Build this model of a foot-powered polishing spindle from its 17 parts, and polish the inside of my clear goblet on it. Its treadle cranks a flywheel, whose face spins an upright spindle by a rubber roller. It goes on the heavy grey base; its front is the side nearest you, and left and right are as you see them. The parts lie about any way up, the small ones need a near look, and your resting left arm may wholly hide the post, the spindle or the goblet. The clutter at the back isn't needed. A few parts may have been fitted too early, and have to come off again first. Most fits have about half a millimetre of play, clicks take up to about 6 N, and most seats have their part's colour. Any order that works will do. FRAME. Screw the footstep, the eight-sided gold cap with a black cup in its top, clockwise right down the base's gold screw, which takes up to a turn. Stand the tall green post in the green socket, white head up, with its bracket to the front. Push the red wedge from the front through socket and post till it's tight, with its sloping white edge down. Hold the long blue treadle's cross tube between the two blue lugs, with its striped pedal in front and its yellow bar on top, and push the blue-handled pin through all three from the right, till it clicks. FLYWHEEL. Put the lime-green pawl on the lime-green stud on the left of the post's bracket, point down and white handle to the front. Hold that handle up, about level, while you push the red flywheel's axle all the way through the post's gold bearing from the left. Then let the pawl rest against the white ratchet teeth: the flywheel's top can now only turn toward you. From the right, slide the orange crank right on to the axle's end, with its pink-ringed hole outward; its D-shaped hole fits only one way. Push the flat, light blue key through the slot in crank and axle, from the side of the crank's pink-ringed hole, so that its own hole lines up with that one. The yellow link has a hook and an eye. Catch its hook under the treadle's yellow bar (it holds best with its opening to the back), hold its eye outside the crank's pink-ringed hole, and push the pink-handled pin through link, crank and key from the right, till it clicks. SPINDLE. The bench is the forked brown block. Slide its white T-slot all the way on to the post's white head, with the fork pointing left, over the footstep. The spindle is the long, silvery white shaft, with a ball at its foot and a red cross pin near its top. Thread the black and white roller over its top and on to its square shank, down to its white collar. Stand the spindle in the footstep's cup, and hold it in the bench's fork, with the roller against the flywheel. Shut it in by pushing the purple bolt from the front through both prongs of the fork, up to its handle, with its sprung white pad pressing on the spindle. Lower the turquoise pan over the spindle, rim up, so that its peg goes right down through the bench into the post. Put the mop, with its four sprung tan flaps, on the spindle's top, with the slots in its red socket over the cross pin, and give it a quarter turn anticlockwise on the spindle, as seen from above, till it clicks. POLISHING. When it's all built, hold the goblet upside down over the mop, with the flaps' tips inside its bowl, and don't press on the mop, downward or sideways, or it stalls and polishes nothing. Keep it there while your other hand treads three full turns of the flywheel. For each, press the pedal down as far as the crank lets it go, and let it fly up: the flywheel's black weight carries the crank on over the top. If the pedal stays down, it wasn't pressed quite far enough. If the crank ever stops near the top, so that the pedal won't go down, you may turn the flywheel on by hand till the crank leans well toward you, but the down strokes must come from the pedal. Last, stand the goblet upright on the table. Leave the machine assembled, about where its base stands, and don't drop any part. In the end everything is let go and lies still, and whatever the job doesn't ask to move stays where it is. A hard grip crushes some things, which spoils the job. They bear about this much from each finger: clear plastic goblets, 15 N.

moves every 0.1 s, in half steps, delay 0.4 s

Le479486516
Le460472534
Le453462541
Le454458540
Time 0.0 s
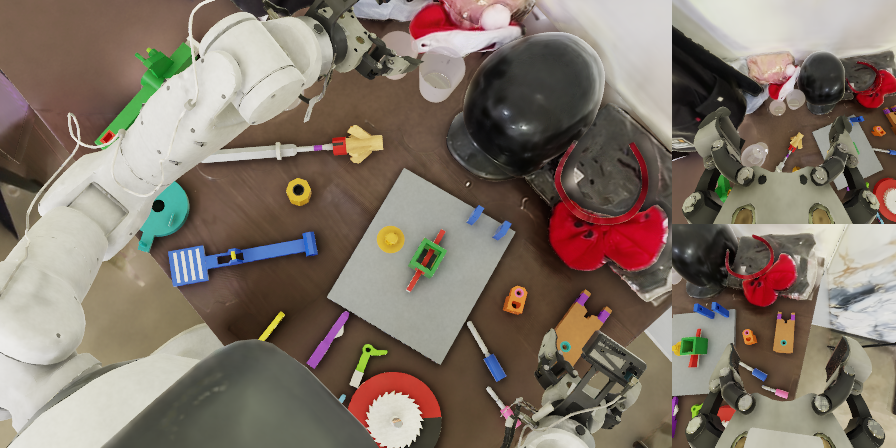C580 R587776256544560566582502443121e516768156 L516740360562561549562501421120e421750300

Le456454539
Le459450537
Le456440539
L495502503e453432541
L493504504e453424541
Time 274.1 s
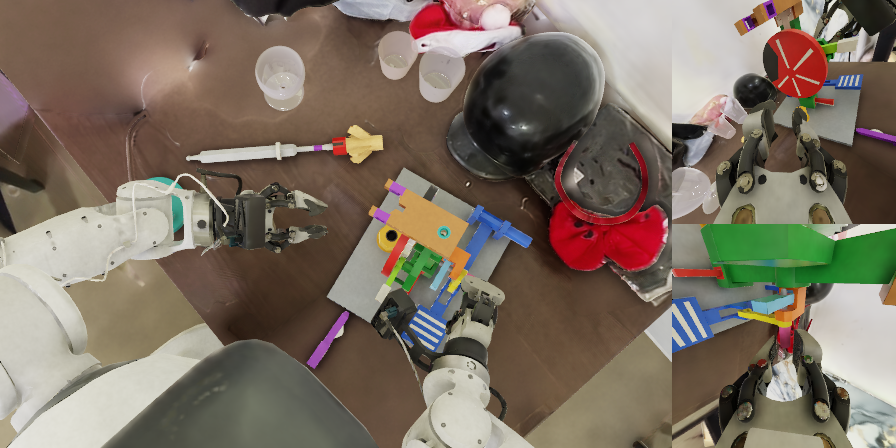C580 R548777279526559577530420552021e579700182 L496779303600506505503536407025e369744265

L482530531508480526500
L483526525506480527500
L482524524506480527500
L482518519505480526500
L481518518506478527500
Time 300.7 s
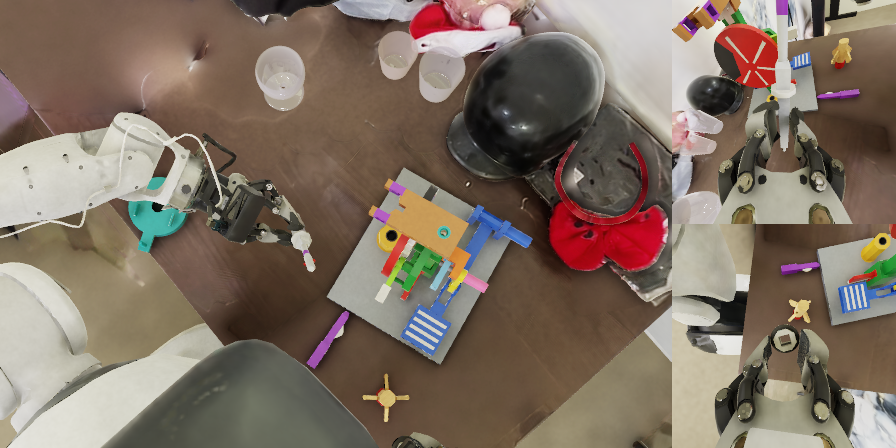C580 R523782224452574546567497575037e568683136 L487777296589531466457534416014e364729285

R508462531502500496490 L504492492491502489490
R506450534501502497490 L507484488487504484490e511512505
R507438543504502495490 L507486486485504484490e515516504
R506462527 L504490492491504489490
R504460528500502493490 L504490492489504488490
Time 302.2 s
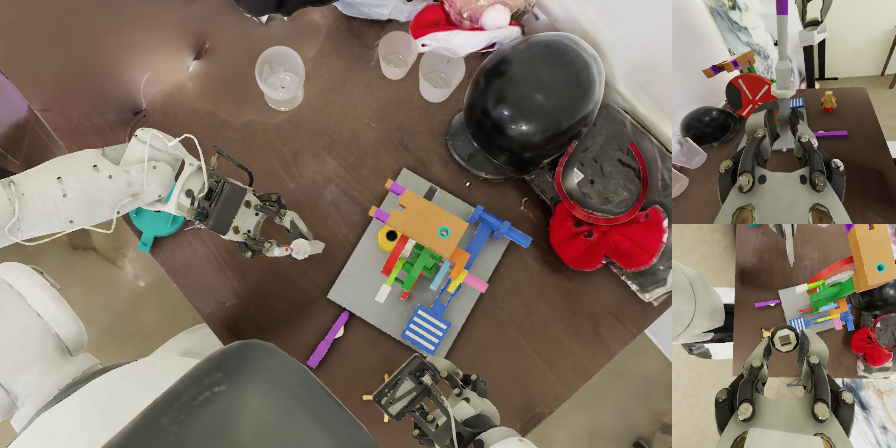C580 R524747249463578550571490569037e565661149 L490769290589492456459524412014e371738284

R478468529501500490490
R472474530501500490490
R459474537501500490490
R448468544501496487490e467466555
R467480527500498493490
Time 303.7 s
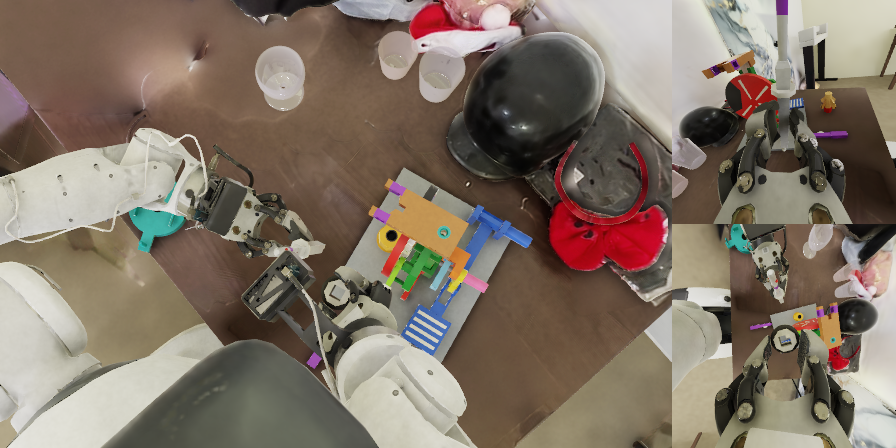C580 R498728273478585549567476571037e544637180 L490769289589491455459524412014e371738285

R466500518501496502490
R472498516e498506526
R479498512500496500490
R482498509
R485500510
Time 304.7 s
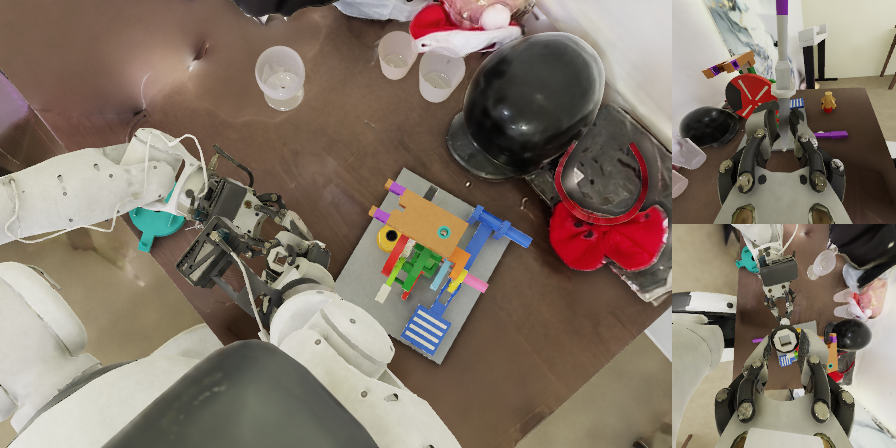C580 R483727281477585548562475574037e537636193 L490769289589491456459524412014e371738285

R497500502
hold
hold
hold
R498504504
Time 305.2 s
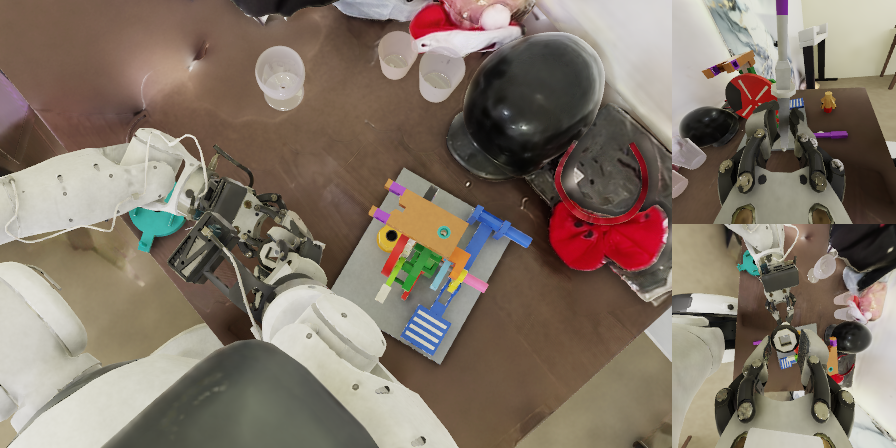C580 R481727282476584548562475575037e536636195 L490769289589491456459524412014e371738285

R499508506502500499490
R502506503
R503504501
R503508501
R503510501
R504512499
R504512499
R503510501
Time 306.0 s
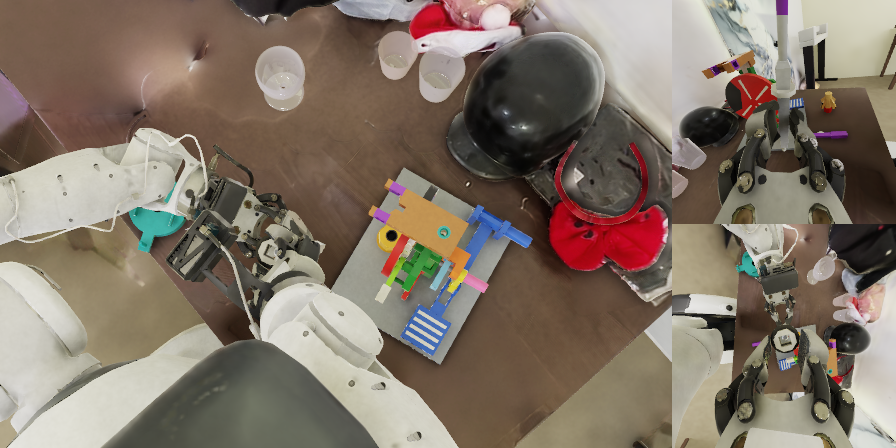C580 R480728283476584549562474575037e536636196 L490769289589491456459524412014e371738285

R502506499
hold
hold
hold
R504510502
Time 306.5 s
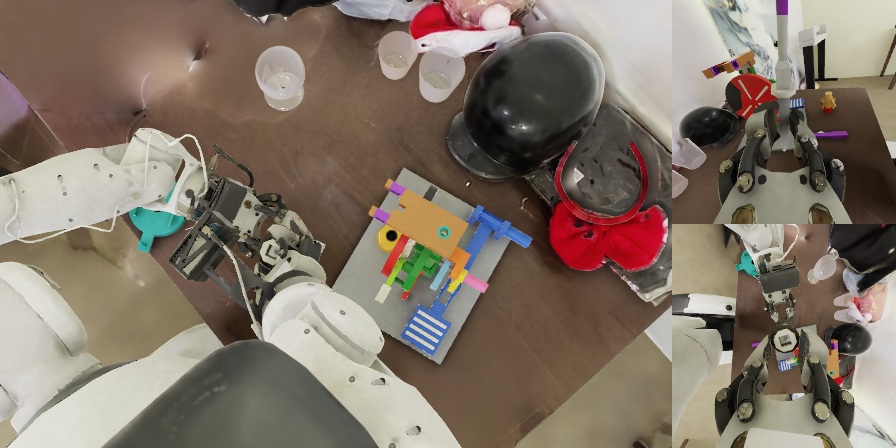C580 R480730283476584549562475575037e536637197 L490769289589491456459524412014e371738285

R505516504
R506518501
R503516501
R503510501
R502506499
hold
R500506500
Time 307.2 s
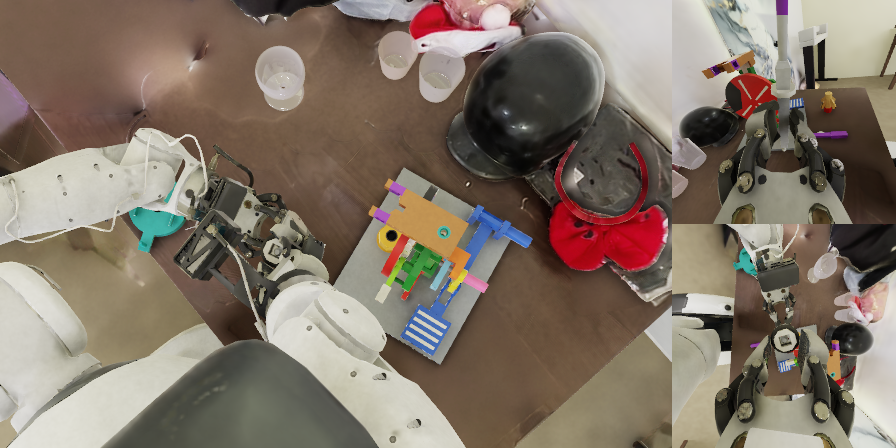C580 R481732284476584549562474574037e536638199 L490769289589491456459524412014e371738285

R501508502
R503512501
R504512502
R502508499
hold
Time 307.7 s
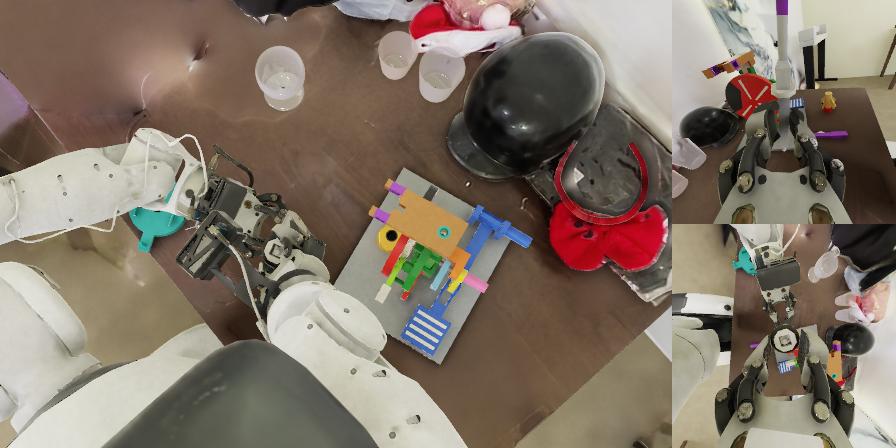C580 R481734284476584549562474574037e536638199 L490769289589491456459524412014e371738285

hold
hold
hold
R502512503
R503524505
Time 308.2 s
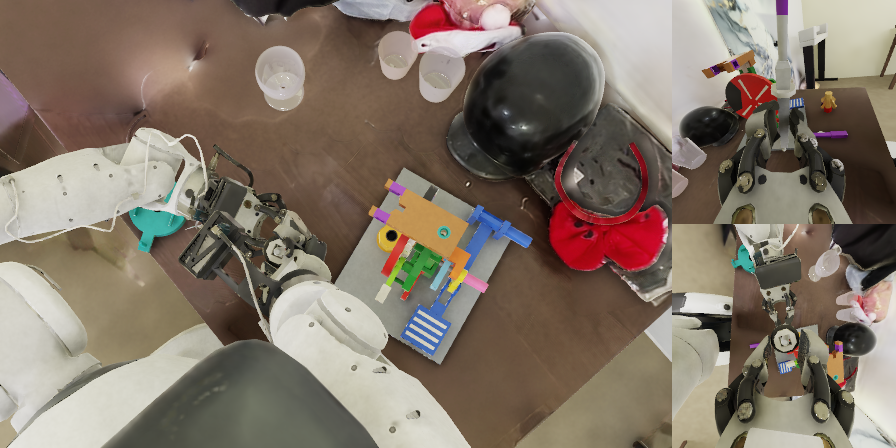C580 R482735284476584549562475575037e536639201 L490769290589492456459524412014e371738285

R506532506
R508532504
R508532504
R505532504
R505532504
R506530506
R505518504
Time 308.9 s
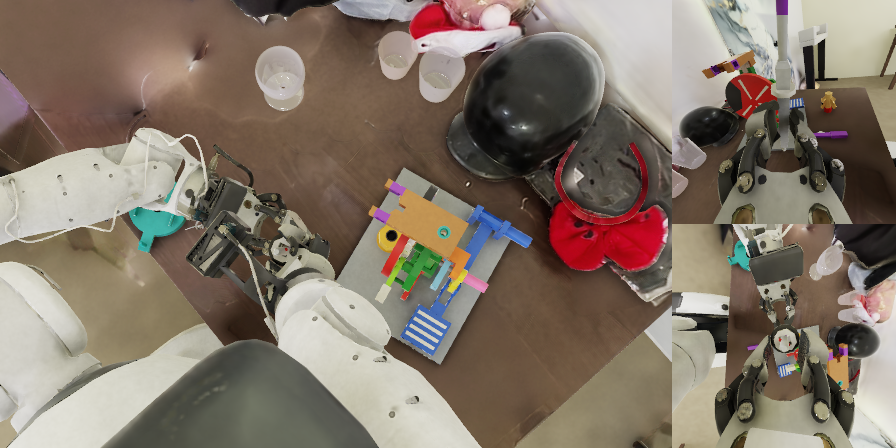C580 R483741286476584549562474574037e536640204 L490769290589491456459524412014e371738285

R504516502
R503516505
R505516504
R503512505
R502512503
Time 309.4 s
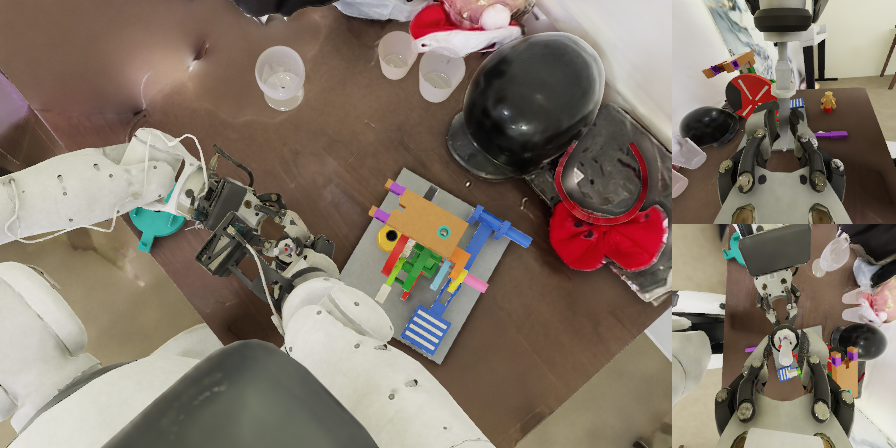C580 R484748287476584549562475575037e536643208 L490769290589491456459524412014e371738285

R502512503
R504510502
R502510503
R501506502
Re508506502
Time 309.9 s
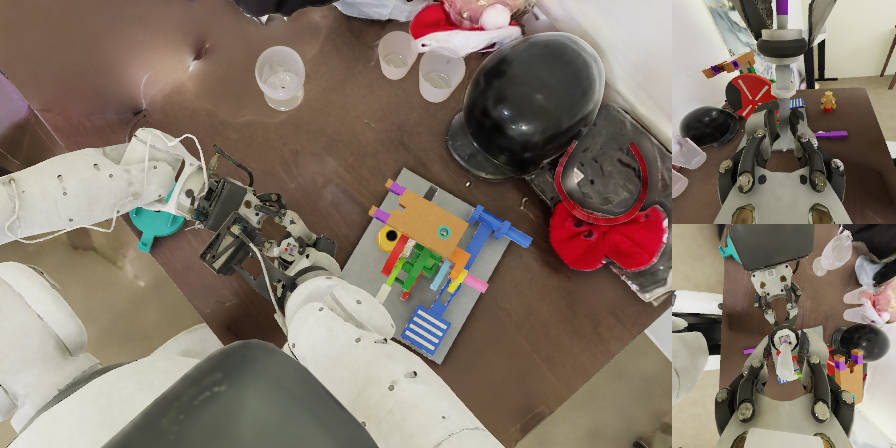C580 R485751287476584549562475575037e536644211 L490769290589491456459524412014e371738285

Re508506502
hold
hold
hold
R501510502
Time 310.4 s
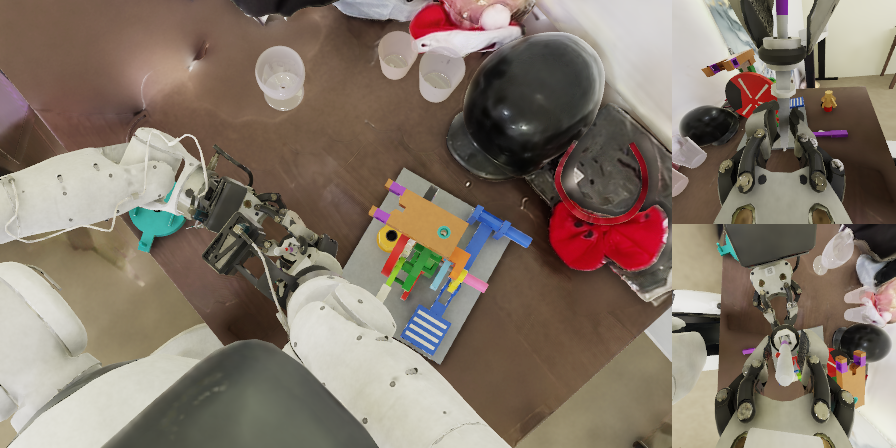C580 R485753288476584549562474575037e536645212 L490769290589492456459524412014e371737285

R502516503
R501512504
R501510504 L498504501
R501512504500498500490
R501512504
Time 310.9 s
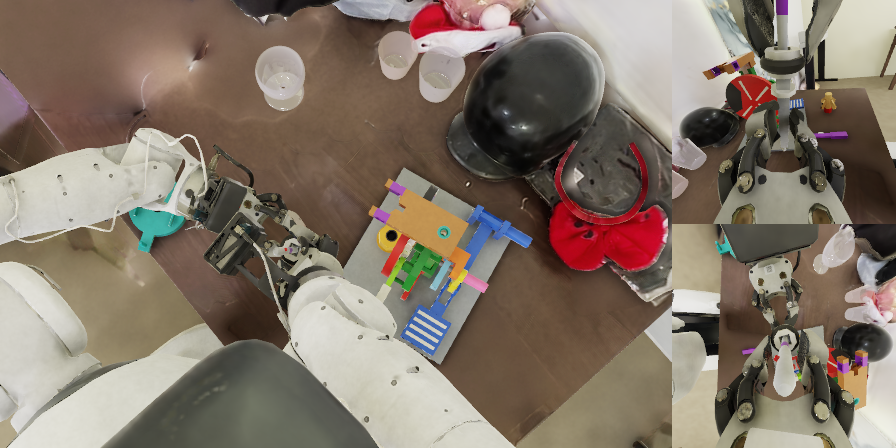C580 R485754288476584549562474574037e537646212 L490768289589491455459524412014e371737285

R501510504
R499510503
R501506502
L502496499
L502496499
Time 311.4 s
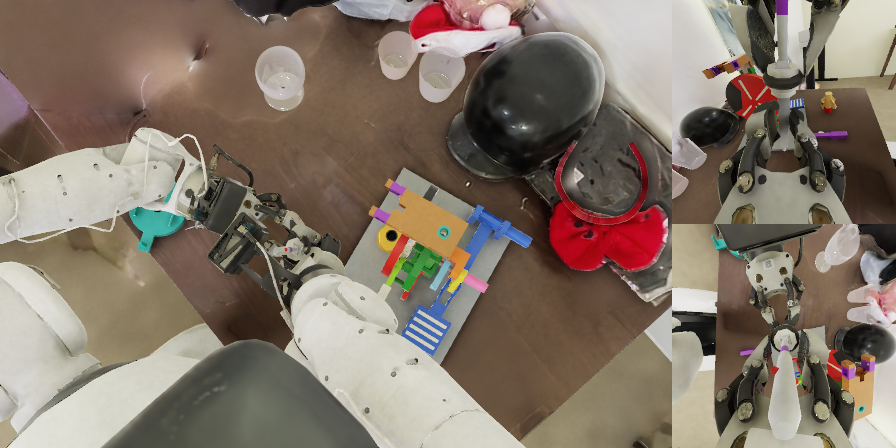C580 R486757288476584548561475575037e537648214 L490769290589491456459524412014e371737285

L502496499
L502496499
L502496499
L502496499
L502496499
L502496499
L502496499
L502496499
L502496499
L502496499
R501500502500500500514
R501500502500500500511
R501500502500500500508
L498512504
L498512504
L497508502
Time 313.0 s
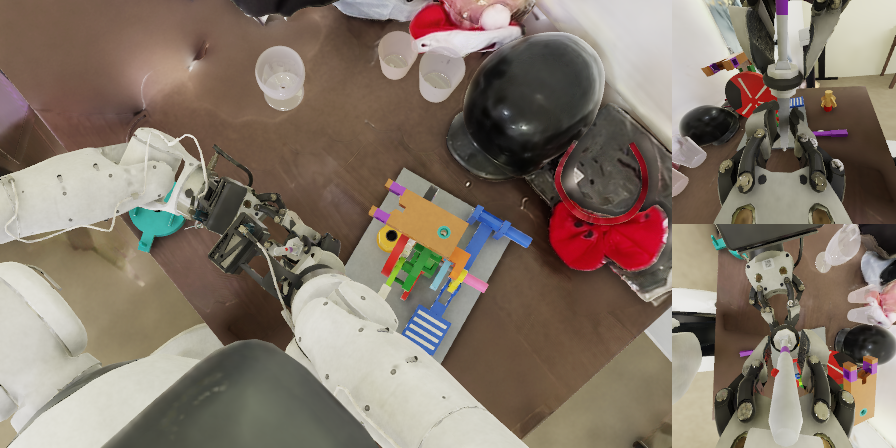C580 R486758289476584548561474575042e537648215 L490768289589491455459524412014e371737285

L498504501
hold
hold
hold
Le498480523
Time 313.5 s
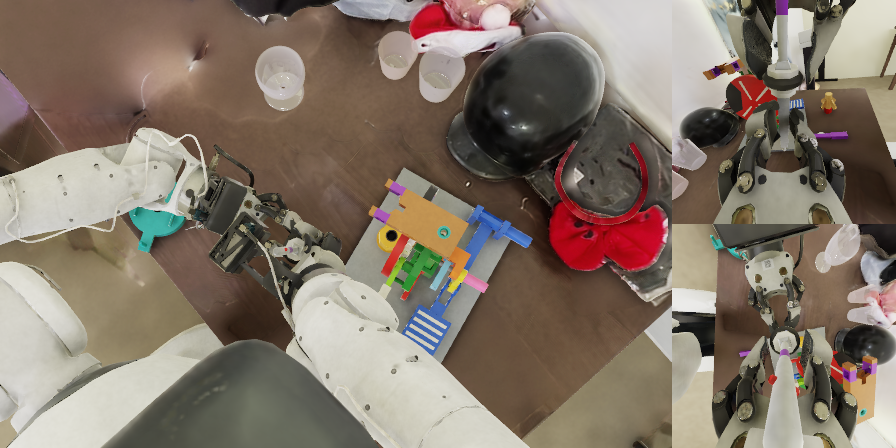C580 R486758289476584548561475575046e537648215 L490768289589491455459524412014e371737286

Le499462546
Le504454557
Le508450559
Le513444563
L496504505e518440567
L494506509e524436568
L493506512e529430569
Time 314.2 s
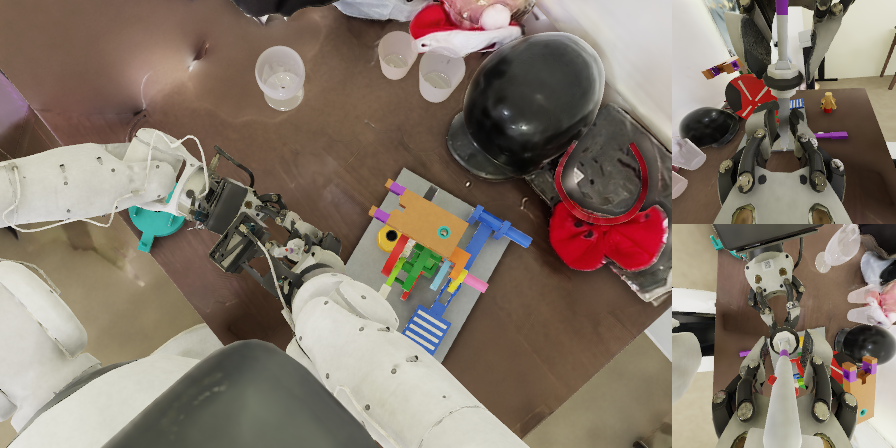C580 R486758289476584548561475575046e537648215 L490768289589491455458524412014e372732293

L492506513501496504490e538424576
L492506513502496503490e550416582
L489506517502494503490e559408588
L484508520503492505490e552412578
L481510522503492505490e545418568
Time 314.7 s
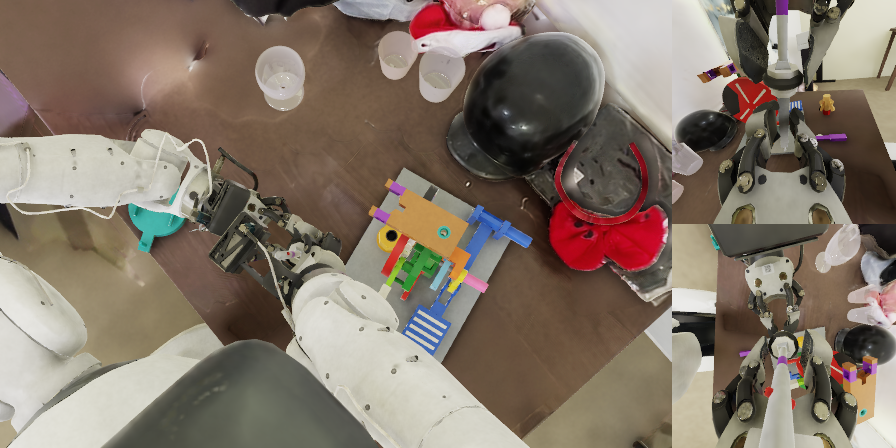C580 R486758289476584548561475575046e537648215 L491768288588490454457524413014e375725302

L479512526504490507490e538422561
L477514530504490507490e533428553
L475514531504490507490e525432546
L474514534504488507490e520438537
L473514535504488507490e514444532
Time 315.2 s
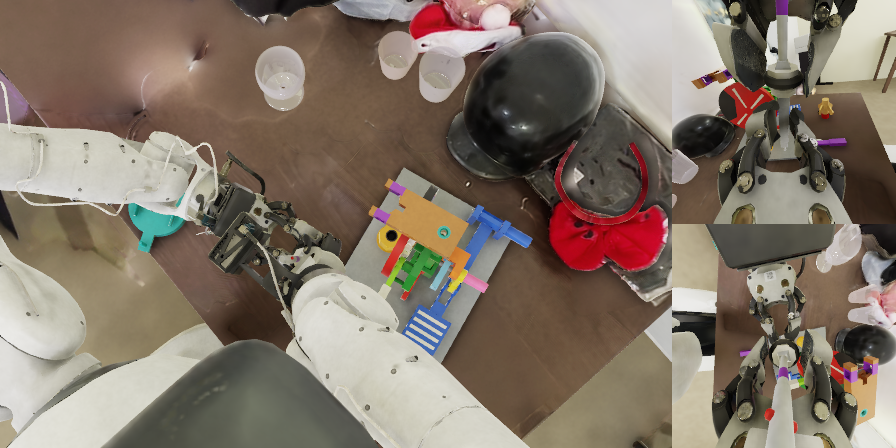C580 R486758288476584548561475575046e537648215 L493767286587488452455524414014e379721308

L478514529504490507490
L480514528504492507490
L483514525503492505490e503474512
L486512522503492505490e505476511
L486512522503492505490
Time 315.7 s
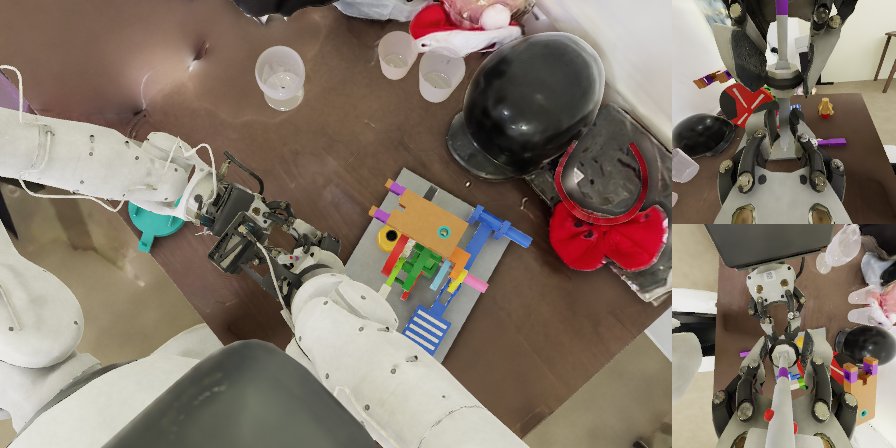C580 R486758289475584548561475575046e537648215 L492767286587489453456524413014e382717312

L486510522501492504490
L486510522501492504490
L490508514502494503490
R498500497 L494506509
R498500497 L495504503
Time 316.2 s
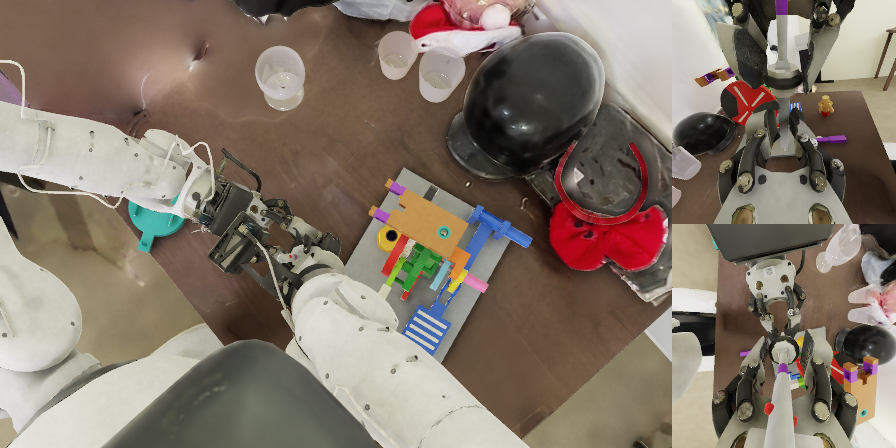C580 R486758289476584548561475575046e537648215 L491767287588490453456524413014e383715314

R496502498 L498502504
hold
R506480484
R516458470
R538466463498504504500
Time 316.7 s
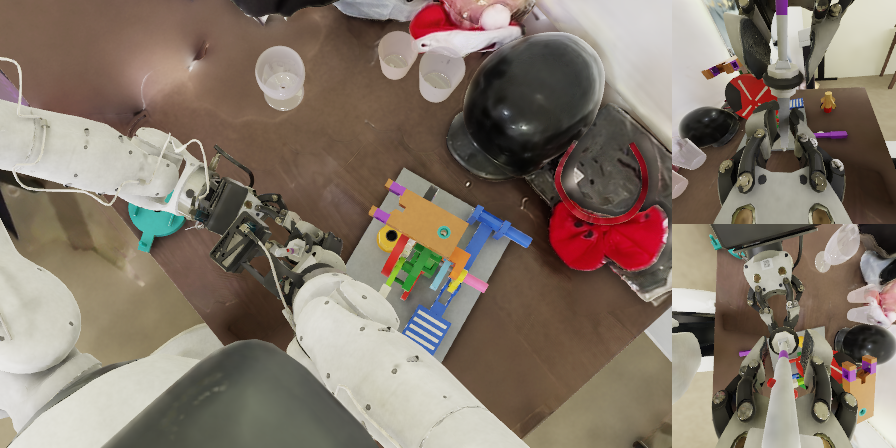C580 R486758289476584548561474575046e537648214 L490768289589492455458524412014e383713314

R553486460496508508500
R559500459494508509500
R559506459494508509500
R562510459496508508500
R562512459496508508500
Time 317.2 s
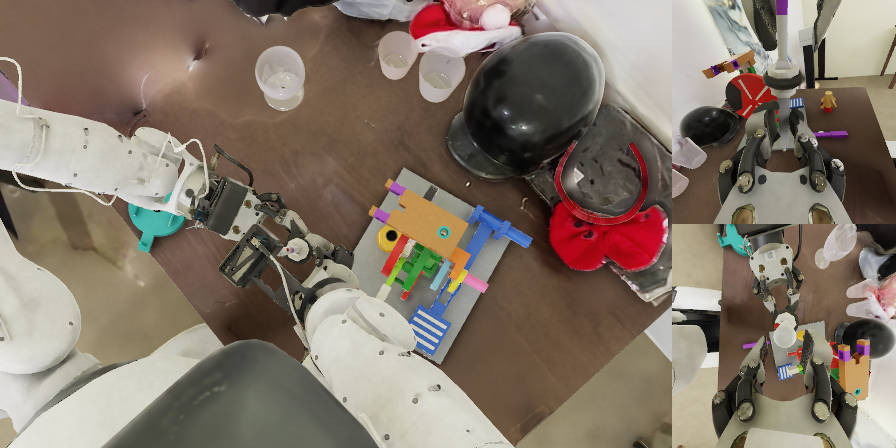C580 R491753283475584548562477575046e541645207 L490768290589492456459524412014e383713314

R560516460496508508500e544516451 L520506513492504498490
R560518460497508507500e543518450 L544512526485508496490
R559520459497508507500 L555514533484510494490
R559522459498506504500 L555512536483508497490
R560522460499506503500 L556512537484508498490
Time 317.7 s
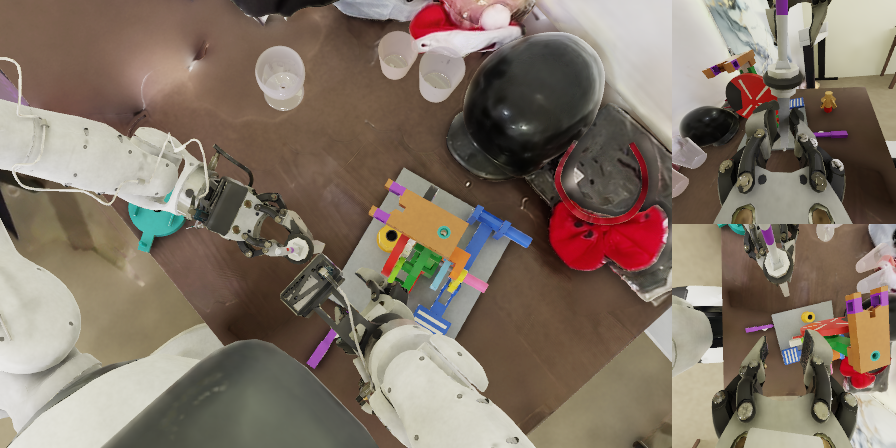C580 R506754273472584546568484571046e551645194 L490769290589491455458523412014e384714314

R552520463498506504500 L551510533486508497490
R534514475 L534506523491504497490
R528512481500504500500 L527506516493502500490
R526512481 L528506513491504501490
R524512479502504499500 L528504513492504498490
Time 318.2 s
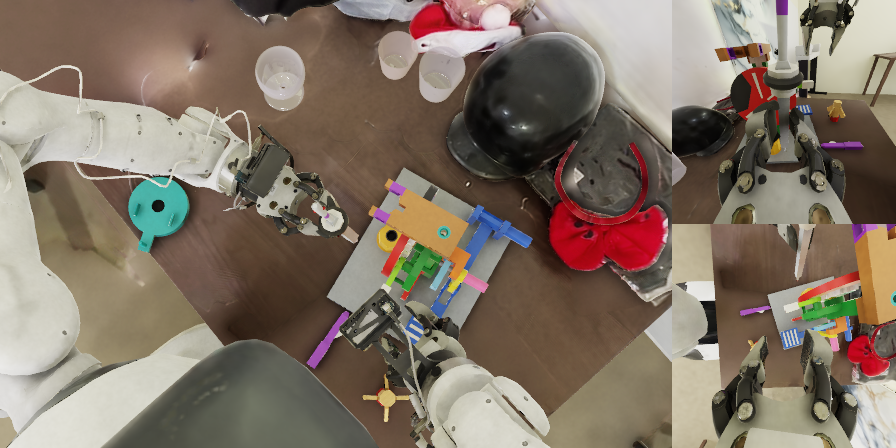C580 R520759264471584546572487569046e559649184 L501772297585482451452511413014e397723317

R521510484e512512478 L524504511494504499490
R516508487 L520504508496504501490
R512508489 L516502506
R511508491 L513502506497502499490
R511506491500502500500 L512502504496502501490e511518491
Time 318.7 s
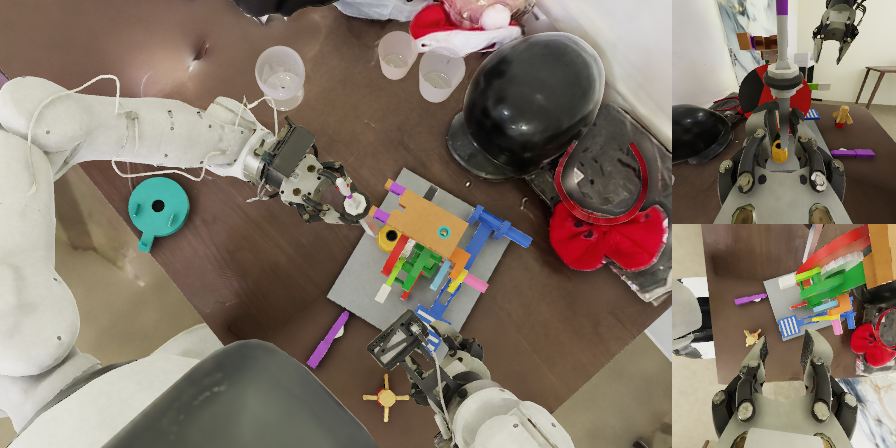C580 R528762258472583548574487566046e562651177 L509773302583477449449504414014e407729317

R512506492 L512502504496502501490e509518489
R512506492 L511504505
R508504494 L508502502
R503500498 L503502498
hold
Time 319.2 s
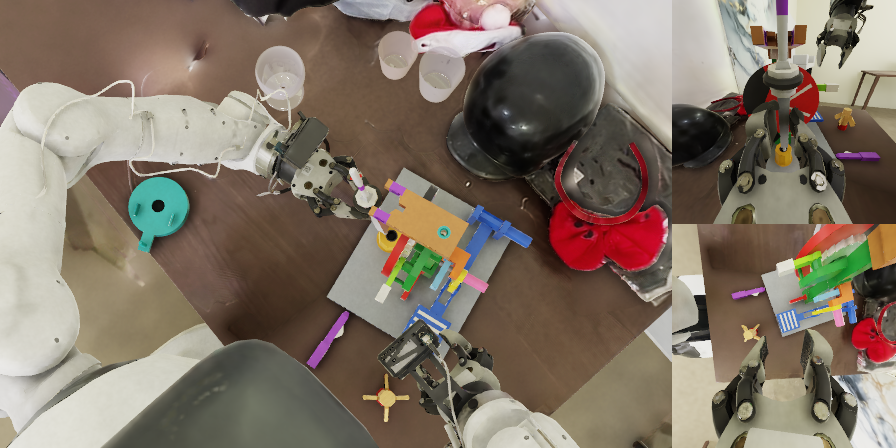C580 R531764255472583548574487566046e563652174 L513774304582476448447501415014e411731316

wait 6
L502504496498500497490
L504506495498500494490
L506512494
L505514497504500502490
L506514494504500507490
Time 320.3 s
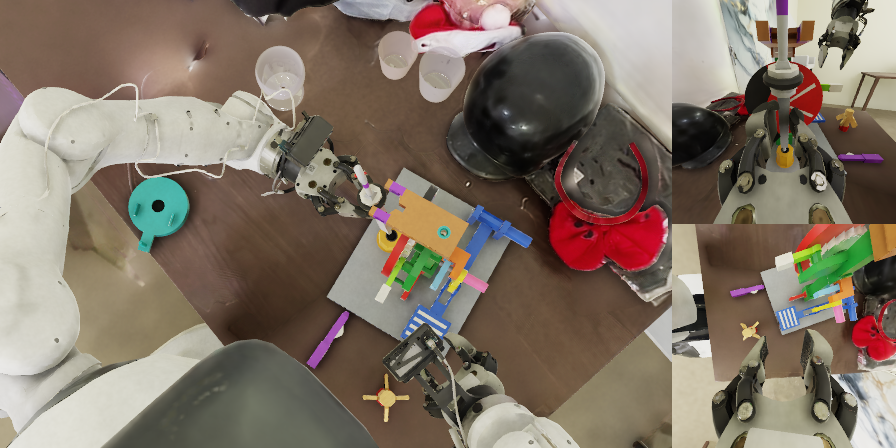C580 R532764255473583548574487565046e563652173 L514774305582474449447501415014e413733315

L507512496506500508490
L509504496507500510490
L511498495509500513490e476488507
L510498493508500512490e479490504
L508498494507498510490
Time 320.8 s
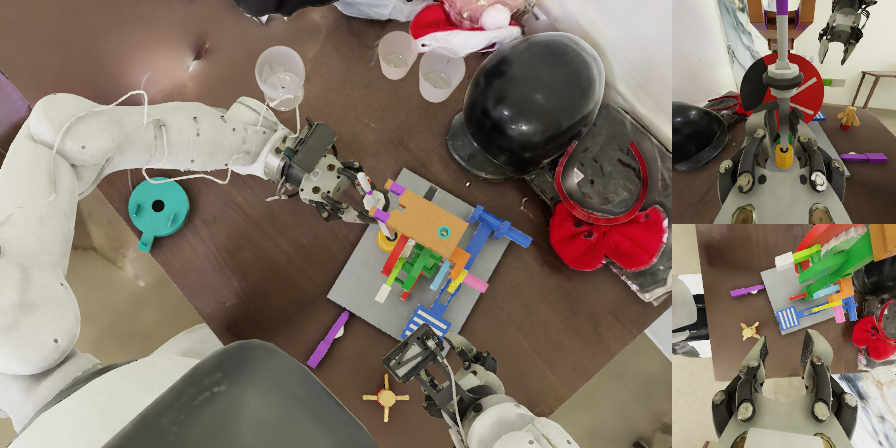C580 R532764255473583548574487565046e563652173 L516777303582476448447501415014e414735314

L510500493508500512490
L508500494507500510490
L505500497503500505490
hold
hold
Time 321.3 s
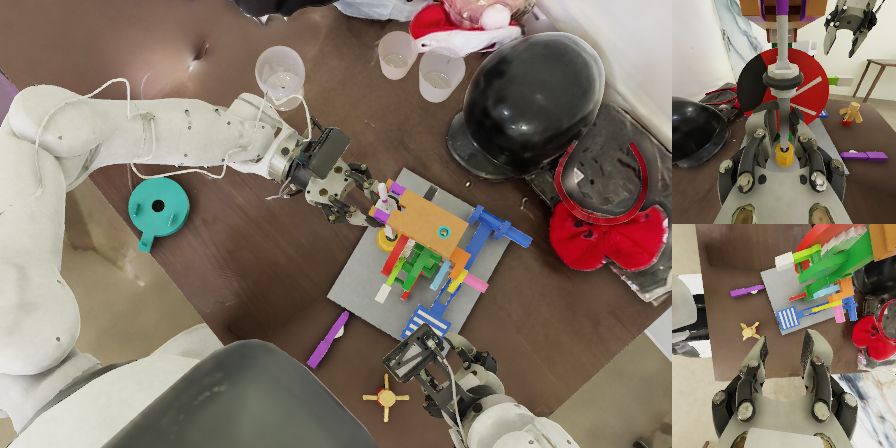C580 R532764255473583548574487565046e563652173 L519777302584487447447501415014e411732315

hold
L503502498503500505490
L505500497504500507490
L505500497504500507490
L505500497504500507490
hold
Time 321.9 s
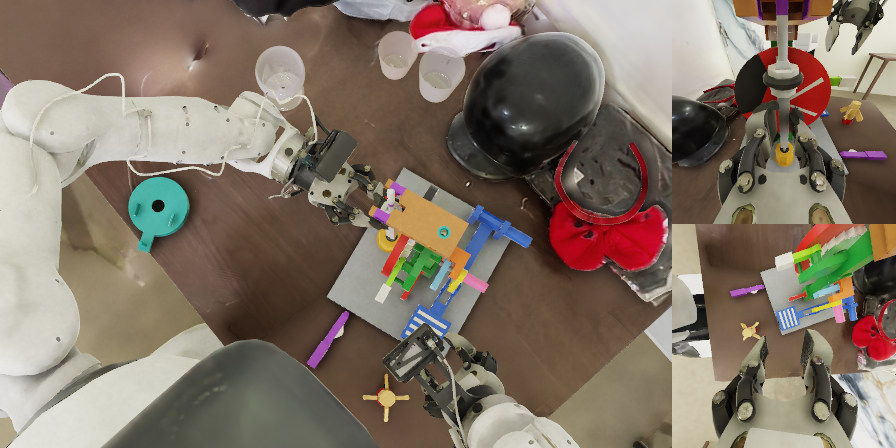C580 R532764255473583548574487565046e563652173 L520777301585492447447501415014e409730316

hold
hold
hold
R493496500494486494485
R484490501489472491485
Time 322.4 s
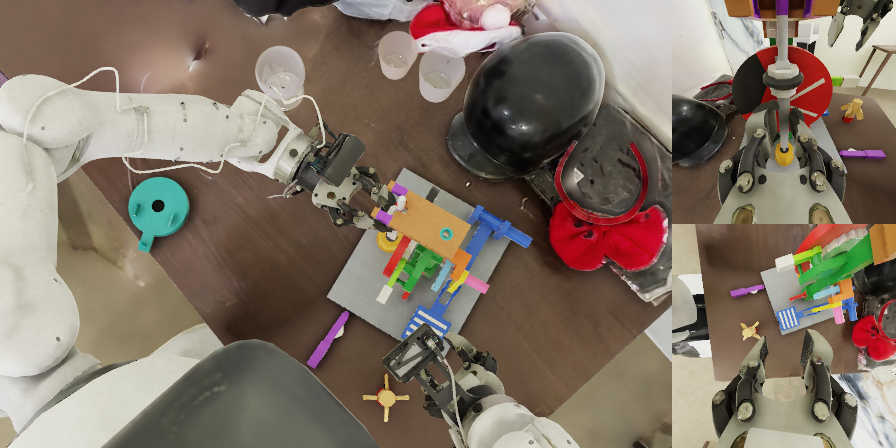C580 R532764255473583548574487565046e563652174 L521777300585497447447501415014e408728317

R479486509489466488491
R478488507488464489500
R473490506489464491500
R473492506490464492500
R470496505489462495500
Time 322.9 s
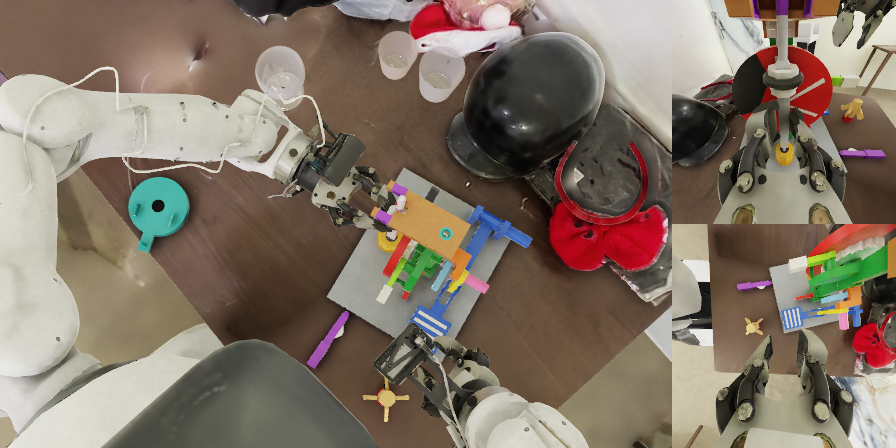C580 R530764254470587539565489575033e561650177 L521777300585497447447501415014e408728317

R468498507491462497500
R466502506493462497500
R464506504494462499500
R462510504496462501500e507522539
R462512504498460501500
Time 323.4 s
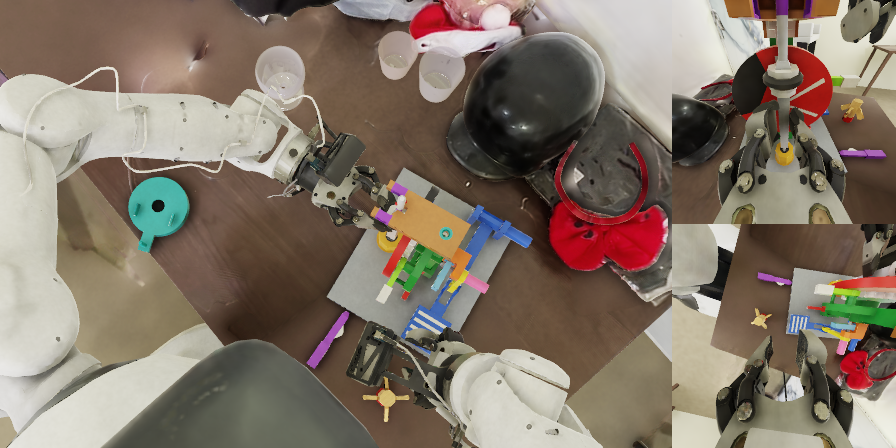C580 R523762254466592519536494593032e557648187 L521777300585497447447501415014e408728317

R461518502498460501500
R462522501498462501500
R462528501500462500500
R462532501500462500500e487522552
R460538498500460500500e477520556
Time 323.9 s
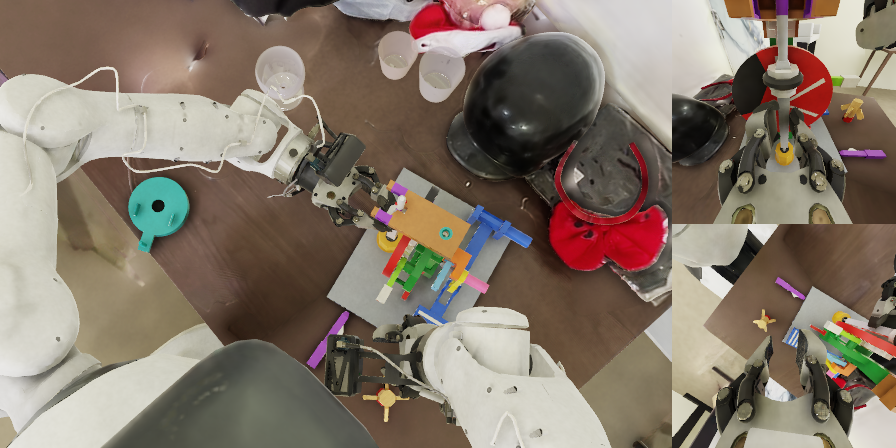C580 R514764254464593502501498600032e556652197 L521777300585497447447501415014e408728317

R465542497502460499500
R465548497502462499500
R463554498502462496500
R463562498502462496500e457528565
R462566497502462496500e448528566
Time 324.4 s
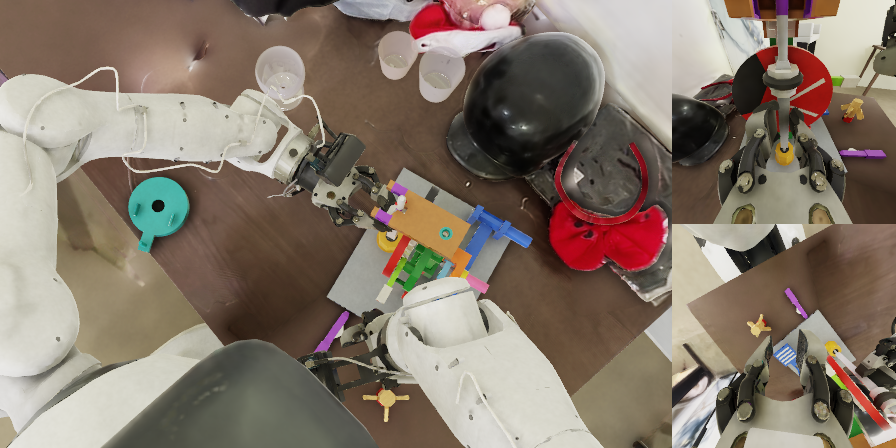C580 R506771254467594490466498594032e554658210 L521777300585497447447501415014e408728317

R481542496499476496500
R481542496499480498500
R479556502502474496500
R475556495501476497500
R479546497501482497500
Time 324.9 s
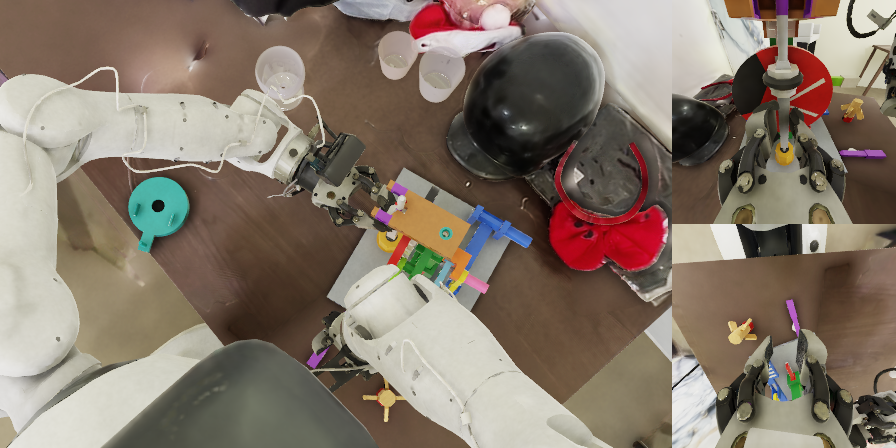C580 R498785254475595483438498578032e546666223 L521777300585497447447501415014e408728317

R486540500501486497500
R487534499501488497500
R489528498502490499500
R490522499500492500500e507532507
R492518498499494498500e512532504
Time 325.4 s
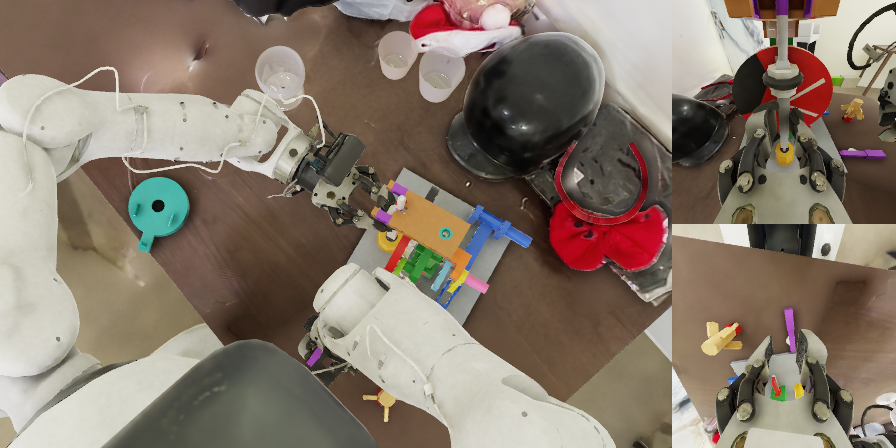C580 R494797254482596480424500566032e541674231 L521777300585497447447501415014e408728317

R488514501501496502500
R490514499501494502500
R491514501500494500500
R492514498500494500500
R494510499
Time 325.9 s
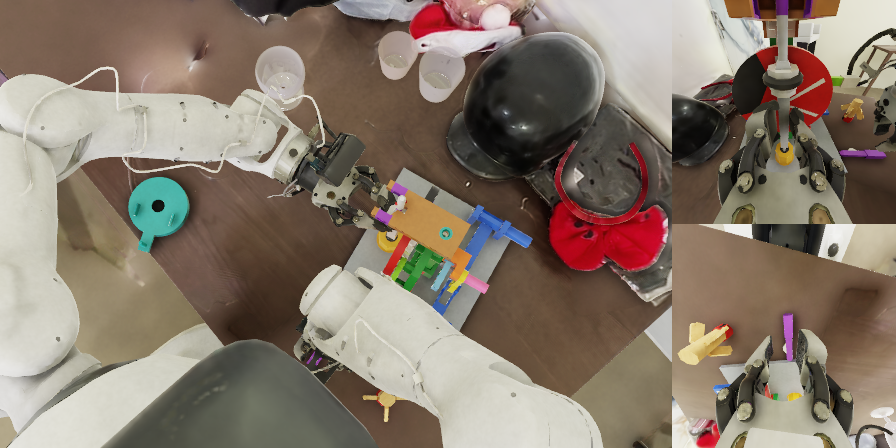C580 R493803254486597479420501560032e540680234 L521777300585497447447501415014e408728317

R496506498e509514499
R497502499e509512499
R493500500
R496500501
R496500501
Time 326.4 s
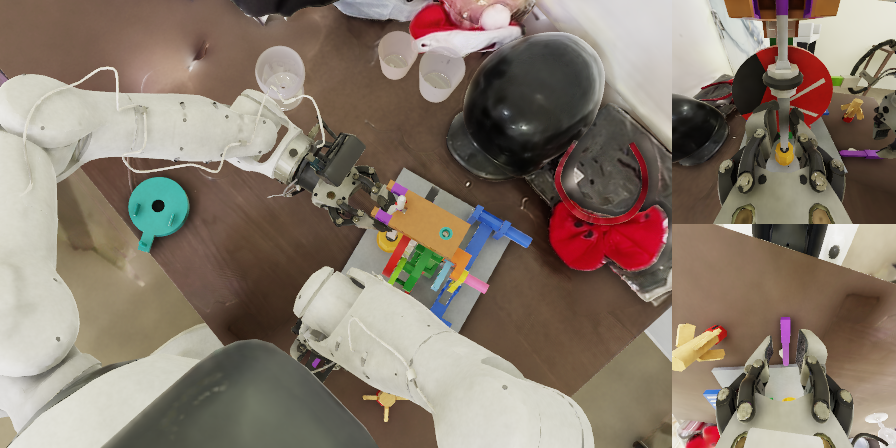C580 R492805254487597479418501557032e539682235 L521777300585497447447501415014e408728317

hold
R494520494
R493540490
R495532489
R497522492
R498522497e512530499
R499516496498500501468e512524497
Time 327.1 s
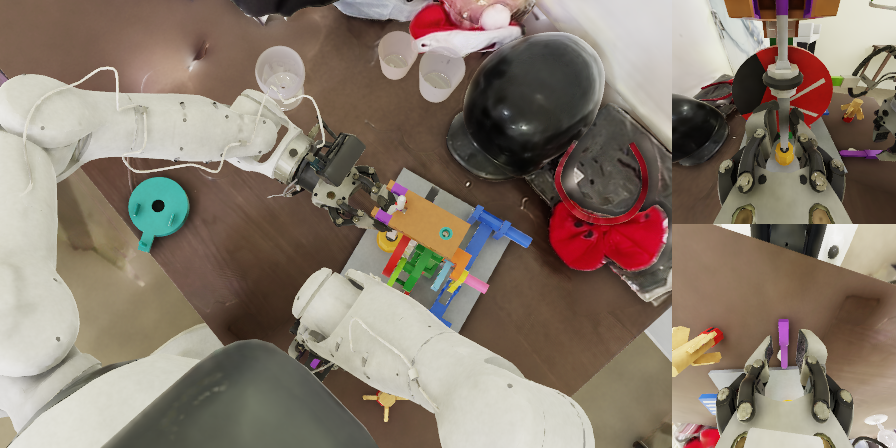C580 R491808253486597479418500557032e540685235 L521777300585497447447501415014e408728317

R498506497499500503468
R501500502500500500482
R500500500500500500487
R500500500500500500487
R500500500500500500487
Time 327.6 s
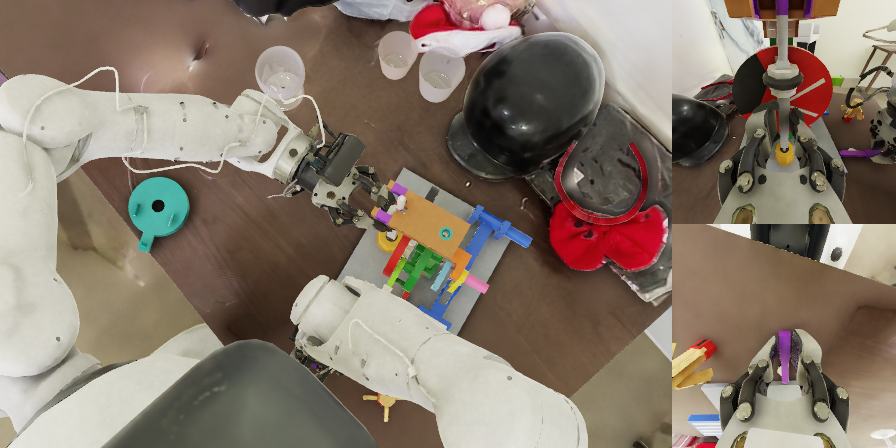C580 R490813252486597479417500556017e541691236 L521777300585497447447501415014e408728317

R500486500
R500470500
R501462502
R501460502
R501476502
R501490502
hold
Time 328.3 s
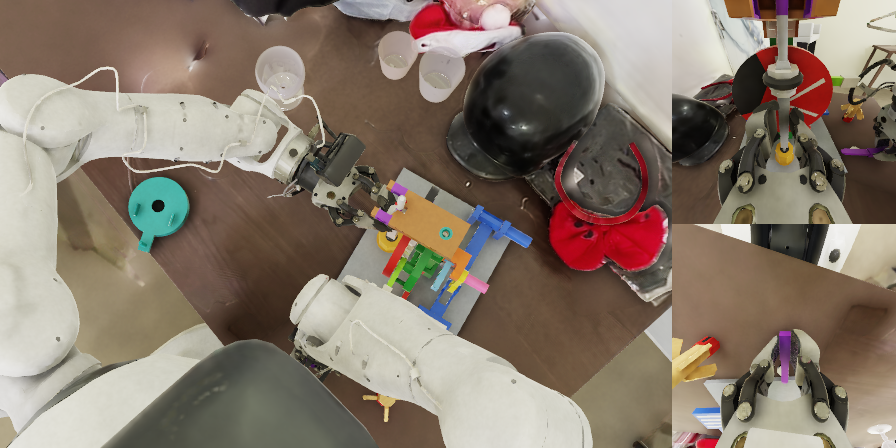C580 R490810252486597479417500556014e541689235 L521777300585497447447501415014e408728317

hold
R507456517
R512414536
R514394551502498499490
R518392548502496499490e474412479
R520392549503494498490e467410476
